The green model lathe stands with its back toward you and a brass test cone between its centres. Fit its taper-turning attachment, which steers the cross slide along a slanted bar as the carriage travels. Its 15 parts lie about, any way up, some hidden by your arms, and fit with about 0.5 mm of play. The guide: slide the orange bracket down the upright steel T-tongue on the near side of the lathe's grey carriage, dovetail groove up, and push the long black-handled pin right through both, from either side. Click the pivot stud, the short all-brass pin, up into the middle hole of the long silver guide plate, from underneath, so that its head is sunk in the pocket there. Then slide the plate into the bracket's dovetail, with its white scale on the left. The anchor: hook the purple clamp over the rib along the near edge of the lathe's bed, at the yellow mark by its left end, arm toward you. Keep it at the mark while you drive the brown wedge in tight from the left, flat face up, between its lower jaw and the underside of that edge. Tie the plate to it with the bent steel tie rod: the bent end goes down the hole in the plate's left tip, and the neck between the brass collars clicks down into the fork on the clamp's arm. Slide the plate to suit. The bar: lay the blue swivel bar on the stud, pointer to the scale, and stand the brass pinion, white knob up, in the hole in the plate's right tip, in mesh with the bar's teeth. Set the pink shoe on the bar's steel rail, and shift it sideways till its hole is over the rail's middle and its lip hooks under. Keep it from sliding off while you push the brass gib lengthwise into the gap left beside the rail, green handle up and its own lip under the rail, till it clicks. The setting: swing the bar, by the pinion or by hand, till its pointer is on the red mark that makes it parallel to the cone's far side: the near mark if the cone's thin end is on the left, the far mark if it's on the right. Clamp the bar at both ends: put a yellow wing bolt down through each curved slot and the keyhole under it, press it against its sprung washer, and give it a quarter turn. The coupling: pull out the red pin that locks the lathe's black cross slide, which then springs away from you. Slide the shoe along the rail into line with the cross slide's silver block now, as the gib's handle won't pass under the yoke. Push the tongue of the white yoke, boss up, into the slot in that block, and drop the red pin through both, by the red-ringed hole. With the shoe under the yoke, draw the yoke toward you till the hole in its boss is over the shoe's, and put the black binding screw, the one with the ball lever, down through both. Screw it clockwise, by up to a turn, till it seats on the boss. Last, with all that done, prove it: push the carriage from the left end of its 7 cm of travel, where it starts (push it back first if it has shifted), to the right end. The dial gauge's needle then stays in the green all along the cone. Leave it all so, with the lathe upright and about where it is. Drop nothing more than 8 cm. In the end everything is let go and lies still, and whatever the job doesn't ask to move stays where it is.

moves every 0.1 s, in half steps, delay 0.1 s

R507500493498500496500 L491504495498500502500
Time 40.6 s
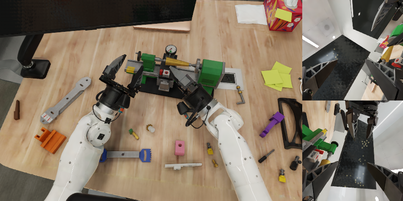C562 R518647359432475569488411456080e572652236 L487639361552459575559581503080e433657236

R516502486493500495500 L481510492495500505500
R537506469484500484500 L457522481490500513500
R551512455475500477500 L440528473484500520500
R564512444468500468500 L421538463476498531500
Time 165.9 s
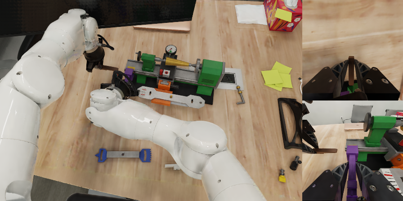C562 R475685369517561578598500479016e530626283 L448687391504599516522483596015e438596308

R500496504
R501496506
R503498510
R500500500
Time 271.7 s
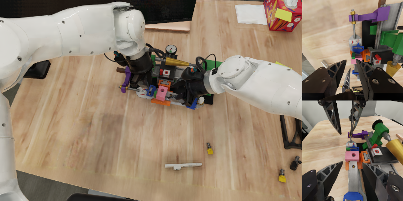C562 R520672349432571520530501595055e592583277 L500662351525596491533501595027e434569306

R514498498501492494500
R524494501504482487495
R530490498508472481495
R536486502511464472494
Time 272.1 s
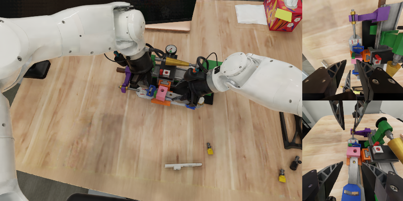C562 R524673348436575515520498598051e591581277 L500662351525596491533501595027e434569306

R538484499510456467500
R535482504512454466500
R533482504512454466500
R532484502510452465495
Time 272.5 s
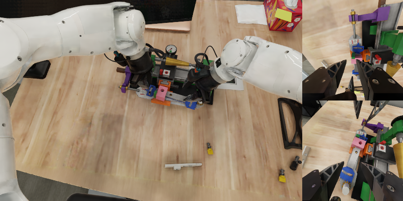C562 R533671347452588503488491599047e587575280 L500662351525596491533501595027e434569306

R531484502512452464495e473478513
R529484503512452466500e479480509
R530486498510454469500
R534486498508456467500
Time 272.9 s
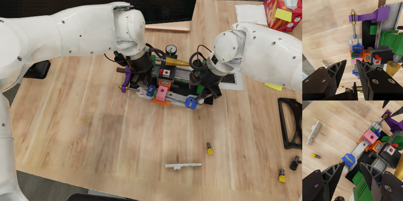C562 R541668346476597497453491588042e582570282 L500662351525596491533501595027e434569306

R534484496508458469500
R528492497507466477500
R522498497506474483500
R512508499503486490500
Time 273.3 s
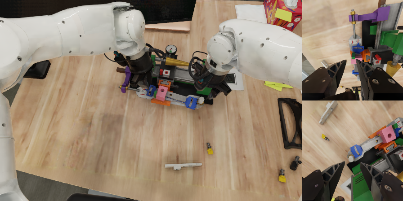C562 R549667346497600499431499572042e579565283 L500662351525596491533501595027e434569306

R500514500501494496500
R496510500
R498508496
R498504498
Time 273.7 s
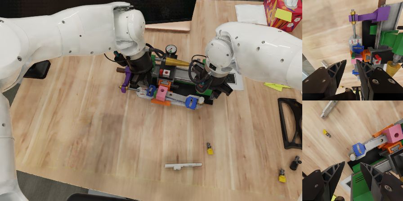C562 R550668346500600500428500569042e578565283 L500662351525596491533501595027e434569306

R498504498
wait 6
R498510500500502502495
R496520499500504502495
R500530496500502500491
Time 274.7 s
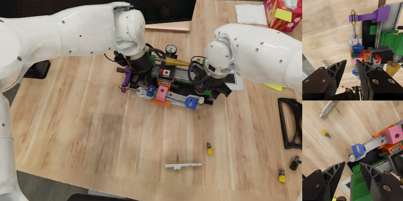C562 R549670346499600500428499569039e578565283 L500662351525596491533501595027e434569306

R500530498500500500493
R498526498
R498518498
R500516498
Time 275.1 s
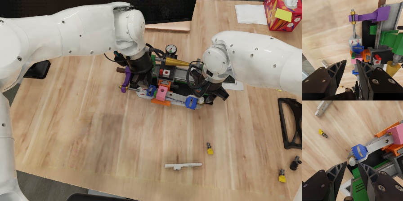C562 R549675345499600500428499570031e578568284 L500662351525596491533501595027e434569306

R502514500
R500516500
R500514502
R500512500
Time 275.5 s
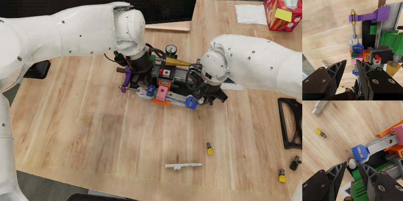C562 R549678345499600500428499570031e577569285 L500662351525596491533501595027e434569306

R500510500
R500506500500502500495
R502502502500502500495
R500498502500502500490
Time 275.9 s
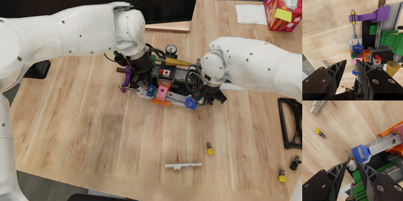C562 R549680345499600500429499570028e577570285 L500662351525596491533501595027e434569306

R500498500500500500490
R500500500500500500490
R500500500500500500491
R500498500500500500495
